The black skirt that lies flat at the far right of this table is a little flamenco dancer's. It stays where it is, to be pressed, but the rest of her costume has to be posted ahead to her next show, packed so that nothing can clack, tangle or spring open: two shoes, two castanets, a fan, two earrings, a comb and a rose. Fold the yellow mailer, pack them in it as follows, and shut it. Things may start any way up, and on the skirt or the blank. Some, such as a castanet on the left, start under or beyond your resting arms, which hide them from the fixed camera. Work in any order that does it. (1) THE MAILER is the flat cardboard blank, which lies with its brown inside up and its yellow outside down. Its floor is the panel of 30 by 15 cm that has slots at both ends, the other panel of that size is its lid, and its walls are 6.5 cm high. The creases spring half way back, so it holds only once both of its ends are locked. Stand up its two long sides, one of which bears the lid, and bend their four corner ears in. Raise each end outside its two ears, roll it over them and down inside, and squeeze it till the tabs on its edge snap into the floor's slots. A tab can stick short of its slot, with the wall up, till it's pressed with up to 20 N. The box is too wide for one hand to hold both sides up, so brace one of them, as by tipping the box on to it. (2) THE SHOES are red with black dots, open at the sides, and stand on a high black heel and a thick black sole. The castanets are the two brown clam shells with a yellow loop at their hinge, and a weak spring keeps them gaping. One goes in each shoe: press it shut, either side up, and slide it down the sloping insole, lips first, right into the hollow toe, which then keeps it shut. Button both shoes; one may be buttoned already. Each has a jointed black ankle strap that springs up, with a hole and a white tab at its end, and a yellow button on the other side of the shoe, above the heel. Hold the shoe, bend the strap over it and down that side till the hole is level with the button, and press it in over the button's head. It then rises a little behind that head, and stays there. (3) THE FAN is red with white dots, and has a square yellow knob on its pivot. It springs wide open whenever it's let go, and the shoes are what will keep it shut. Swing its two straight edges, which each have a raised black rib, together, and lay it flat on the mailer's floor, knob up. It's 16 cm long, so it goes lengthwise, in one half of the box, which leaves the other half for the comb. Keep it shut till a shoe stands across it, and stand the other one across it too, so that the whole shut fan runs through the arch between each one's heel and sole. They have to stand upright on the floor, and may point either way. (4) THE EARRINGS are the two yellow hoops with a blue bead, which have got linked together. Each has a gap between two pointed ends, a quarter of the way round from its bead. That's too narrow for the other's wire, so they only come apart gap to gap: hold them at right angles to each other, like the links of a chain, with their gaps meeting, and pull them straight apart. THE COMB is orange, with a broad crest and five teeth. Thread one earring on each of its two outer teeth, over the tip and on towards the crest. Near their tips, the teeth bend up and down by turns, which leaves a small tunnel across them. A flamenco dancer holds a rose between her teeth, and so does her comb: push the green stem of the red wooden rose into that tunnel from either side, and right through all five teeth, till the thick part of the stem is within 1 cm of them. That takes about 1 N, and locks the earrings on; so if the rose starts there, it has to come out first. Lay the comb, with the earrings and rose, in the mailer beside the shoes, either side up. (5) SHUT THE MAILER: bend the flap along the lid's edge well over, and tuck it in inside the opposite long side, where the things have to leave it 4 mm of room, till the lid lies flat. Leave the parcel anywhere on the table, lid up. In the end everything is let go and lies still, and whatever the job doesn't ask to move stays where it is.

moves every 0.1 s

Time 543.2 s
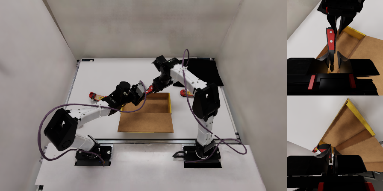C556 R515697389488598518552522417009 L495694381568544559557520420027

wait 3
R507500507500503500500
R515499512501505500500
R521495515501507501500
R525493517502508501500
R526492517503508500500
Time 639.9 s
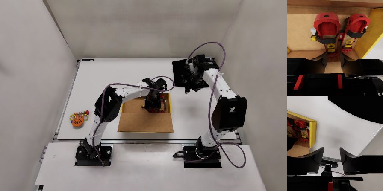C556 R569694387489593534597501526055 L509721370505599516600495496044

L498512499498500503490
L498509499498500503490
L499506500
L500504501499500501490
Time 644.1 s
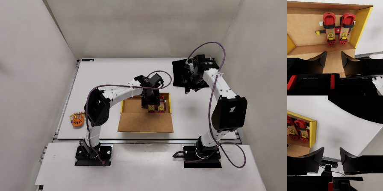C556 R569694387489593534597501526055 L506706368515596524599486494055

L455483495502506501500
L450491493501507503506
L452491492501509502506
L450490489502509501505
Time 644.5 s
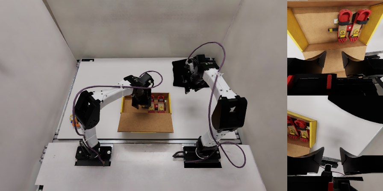C556 R569694387489593534597501526055 L492705367512597523599490489060

L463489493502508500500
L463490493503507499500
L463492493503507499500
L453496489503507500500
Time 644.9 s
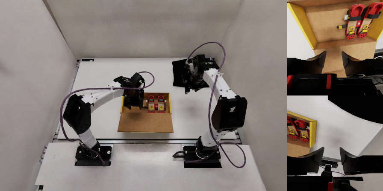C556 R569694387489593534597501526055 L480704365512597523598492484060

L462493492503506500500
L464492493505506499507
L463494492505506499507
L454498489504505499505
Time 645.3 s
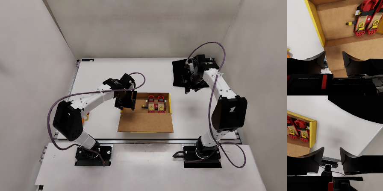C556 R569694387489593534597501526055 L469703363512596526598493481066

L463496492504504499500
L465495493506503499500
L465497492506503499500
L456500489507502499500
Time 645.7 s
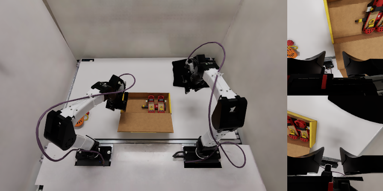C556 R569694387489593534597501526055 L459702362512595529598494480066

L464498492506501499500
L466498492508501500507
L466499492508501500507
L457502490509499501505
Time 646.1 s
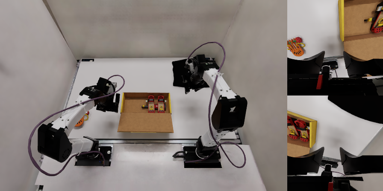C556 R569694387489593534597501526055 L444702360510593537599496483072

L465500492508499501500
L467499493509499502500
L467500494509499502500
L458503492509495503500
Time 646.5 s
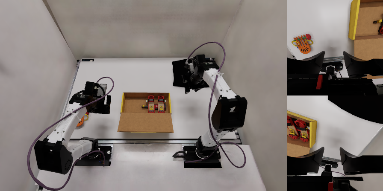C556 R569694387489593534597501526055 L432701358505590544599500489073

L467502493508497503500
L469501494507497504507
L468501495507497505507
L459502493507493506505
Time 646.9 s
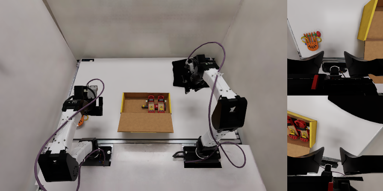C556 R569694387489593534597501526055 L421701356497587550600505498079

L468502494506496505500
L469501496504497505500
L468502497502497505500
L459503495501494506500
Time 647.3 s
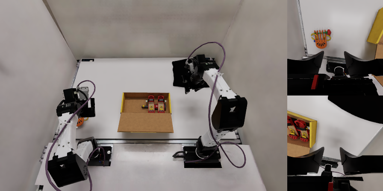C556 R569694387489593534597501526055 L411700354489585551599510506079

L469503497501496505500
L469503497499498504507
L467503498498499504507
L461502497497497504505
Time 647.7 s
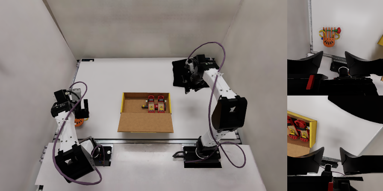C556 R569694387489593534597501526055 L398702350480587545598514515085

L470498501499499504500
L481502506501502503500
L488506509503503502500
L491510508502501501500
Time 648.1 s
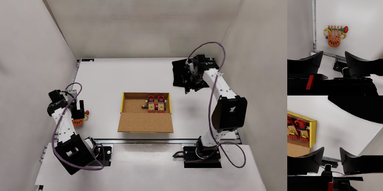C556 R569694387489593534597501526055 L392705350478589541597516516085

L494514506501501499500
L498516503
L500516501500501498500
L501515500
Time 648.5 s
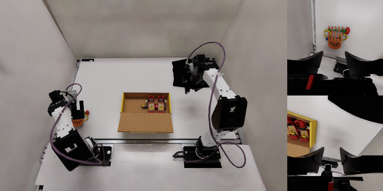C556 R569694387489593534597501526055 L391708351479590539598516515085

L501514501
L501514501501501498500
L501514500
L501512501500501498500
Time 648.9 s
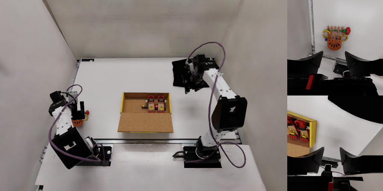C556 R569694387489593534597501526055 L391711351480590538598515515085

L502509500
L502506500
L502504500
L502504500
L502504500
L502504500
L502504499
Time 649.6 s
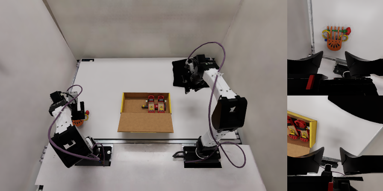C556 R569694387489593534597501526055 L391712351480591538598515515085

L503504499
L503504499
L502503499
L502502500
L502502499
L502502499
L502502499
L502502499
L502502499
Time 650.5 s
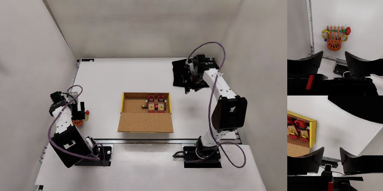C556 R569694387489593534597502526055 L391713351481591538598514514085

L502502499
hold
hold
L500498501
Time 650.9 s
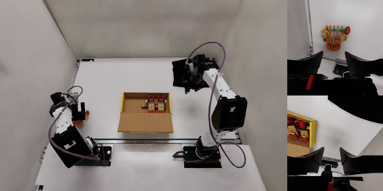C556 R569694387489593534597502526055 L391714351482591538598514514085

hold
hold
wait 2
L499507502497499497500
L499515503493499494500
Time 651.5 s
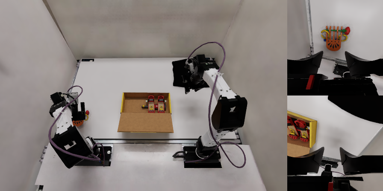C556 R569694387489593534597502526055 L391714351483591538598513514085

L499521504490499492500
L498520504489499492500
L496508507495499496500
L494503510497499498500
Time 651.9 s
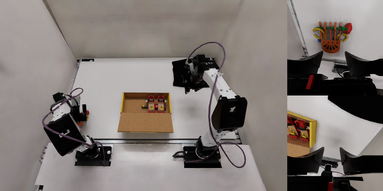C556 R569694387489593534597502526055 L392722350491596526599506513085

L494501510497499498500
L495503509496499497500
L495502508497499498500
L496501506498499499500
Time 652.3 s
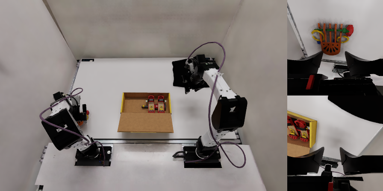C556 R569694387489593534597502526055 L392724351494597522599504513085

L496501507498499499500
L496503507497499498500
L496505507496499497500
L496502507497499498500
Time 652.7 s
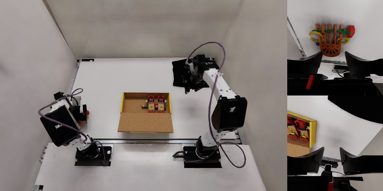C556 R569694387489593534597502526055 L392727351496598518599502512085

L496498507
L496495507
L496494506
L497495506
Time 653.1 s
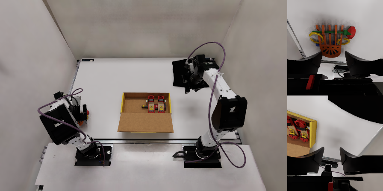C556 R569694387489593534597502526055 L392727351497598518599501512085

L497495505
L497495505
L497495505
L497495505
L497495505
L498496504
hold
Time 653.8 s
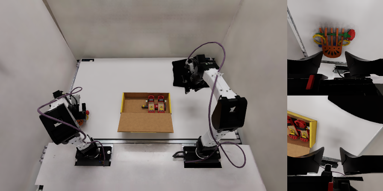C556 R569694387489593534597502526055 L390726353495598519599502513085

L502501498
L503501497
L502501497
L501500498
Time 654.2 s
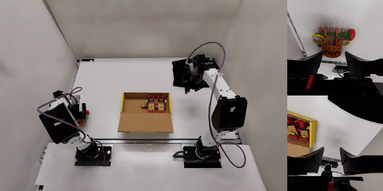C556 R569694387489593534597502526055 L390726353496598518599501513085

hold
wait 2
L501500499499500500460
L500500499499500500460
L500500499500500500460
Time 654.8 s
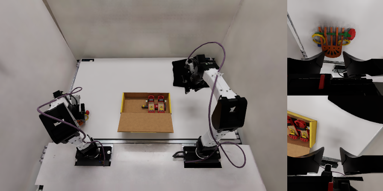C556 R569694387489593534597502526055 L391726352496598518599501514070

L500500499500500500460
L500500500500500500460
L500499500500500501460
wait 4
L500494500
L499489500
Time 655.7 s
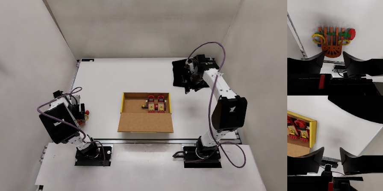C556 R569694387489593534597502526055 L391726352497598517599501514070

L499484501
L499481502
L499479503
L500479502
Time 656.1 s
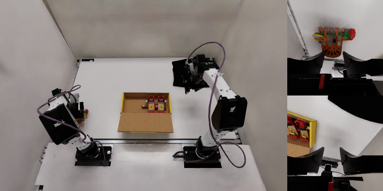C556 R569694387489593534597502526055 L390722353496598517599501514070

L501479501
L501479501
L502477502
L503476504
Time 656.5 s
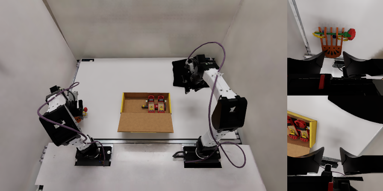C556 R569694387489593534597502526055 L390716353496598517599501514069

L505474506
L506472507
L505479505
L503486501
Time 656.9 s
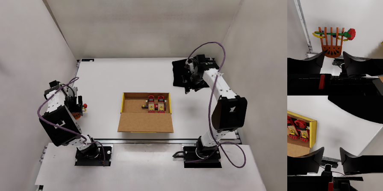C556 R569694387489593534597502526055 L392710356496598517599502513069

L502494498
L501496497
L500496499
L500496500
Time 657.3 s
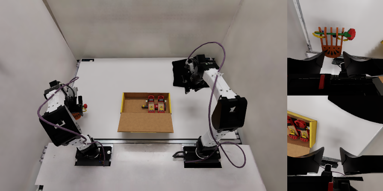C556 R569694387489593534597502526055 L392710355497599516599501514069

L499496501
L499496501
L499496501
L499496501
L499496501
L499496501
L499496501
L500498500
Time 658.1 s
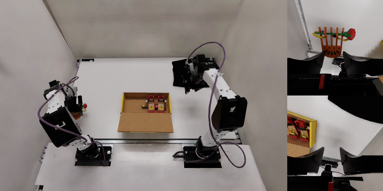C556 R569694387489593534597502526055 L392709356496598517599502514069

hold
hold
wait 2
L506490510501508498490
L513480519501516497490
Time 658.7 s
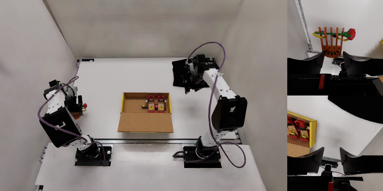C556 R569694387489593534597502526055 L392707356496598518599502512069

L520472528502523496490
L525473531502527494490
L531483524499528493490
L535489519497528493490
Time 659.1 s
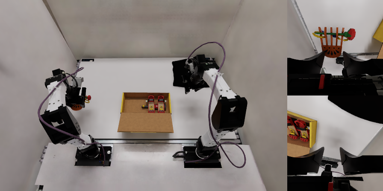C556 R569694387489593534597502526055 L398697367501597523599502488069

L538495515496529494490
L540497515496529495490
L542501513497529496490
L543504513497529496490
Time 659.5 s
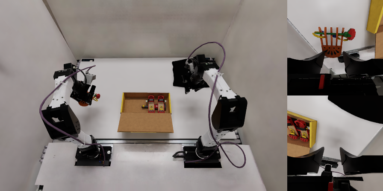C556 R569694387489593534597502526055 L410694372509598520592500460069

L544505513497529496490
L544505514497529497490
L544505514497529497490
L545505513498528497490
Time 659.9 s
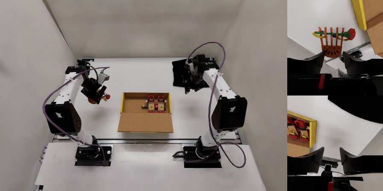C556 R569694387489593534597502526055 L424694376514598516577499436069

L545505511497528497490
L545505509497528497490
L546505508497528498490
L547506506497528498490
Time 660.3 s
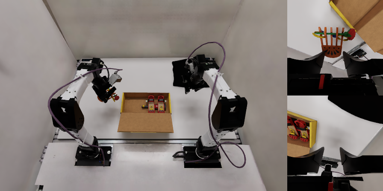C556 R569694387489593534597502526055 L437693379517598511556500417069

L535506504497521498490
L536506502496520497490
L538506501496521498490
L532506501496518498490
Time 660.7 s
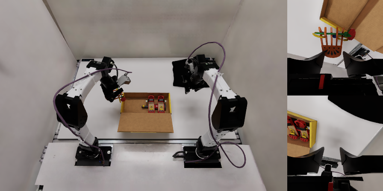C556 R569694387489593534597502526055 L446693380519598508541500409069

L538507500496521498490
L539508499496521498490
L531507500496517498490
L536508499496520498490
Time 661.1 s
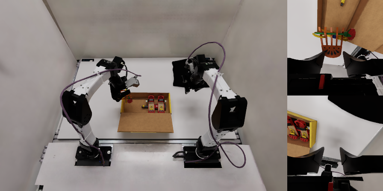C556 R569694387489593534597502526055 L458693381520598504522500403069

L535508498495520498490
L532507499496518499490
L528514498495516499490
L522518496495513499490
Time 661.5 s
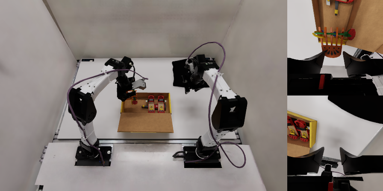C556 R569694387489593534597502526055 L468694382520598501504500400069

L516520497495510499490
L511521498496507499490
L508521499496505498490
L506522500497503498490
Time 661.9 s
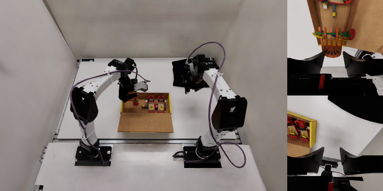C556 R569694387489593534597502526055 L470696382520598499499499400069

L505525498496503498490
L504526497495503499490
L504525498496502498490
L505523498496502498490
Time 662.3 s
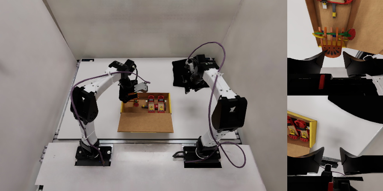C556 R569694387489593534597502526055 L470699382520598499499499400069

L504522498496502498490
L504518498496502498490
L504517497496502498490
L504516496495502499490
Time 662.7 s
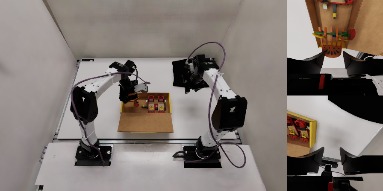C556 R569694387489593534597502526055 L471700382520598500499500400069

L504516496495502499490
L503516496495502499490
L503515496495502499490
L503516496495502499490
L503515496495502499490
L503516496495502499490
L503516496495502499490
L503515496495502499490
L503515496495502499490
L503515496495502499490
L503515496495502499490
L504522495495502498490
L505527495495502498490
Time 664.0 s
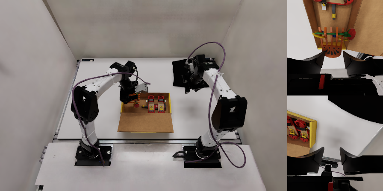C556 R569694387489593534597502526055 L471703382521598497498497400069

L505528496497501498490
L506524500
L505516502
L505514502
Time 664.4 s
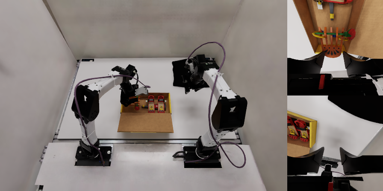C556 R569694387489593534597502526055 L471708381521598496498496400069

L504514501
L503516499
L503513498
L503513499
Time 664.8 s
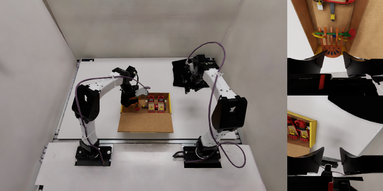C556 R569694387489593534597502526055 L472711381522598496498497400069

L503512499
L502514498
L502515497
L502512498
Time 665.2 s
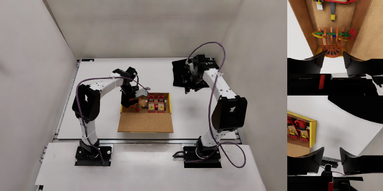C556 R569694387489593534597502526055 L472714382522598496498497400069

L502509498
L502506498
L502505497
L502505497
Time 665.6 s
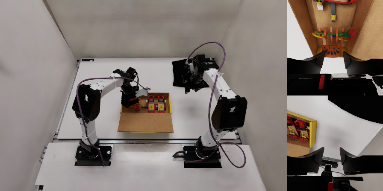C556 R569694387489593534597502526055 L472714382522598497498497400069

L502505497
L501505497
L502505497
L502505497
L502505497
L501505497
L502505497
L501505497
L501505497
L501505497
L501504497
L501504497
L501504497
L500504497
L500504497
L500504497
L500503498
L501503498
L501502499
L501502499
L500502499
L500502499
L500502499
L500502499
L500502499
L500502499
L500502499
L500502499
hold
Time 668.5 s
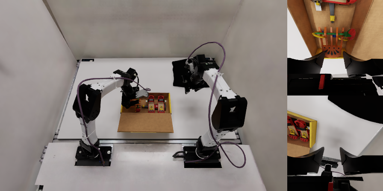C556 R569694387489593534597502526055 L472715381522597496497496400069

hold
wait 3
L500504500
L500508500
L500511500
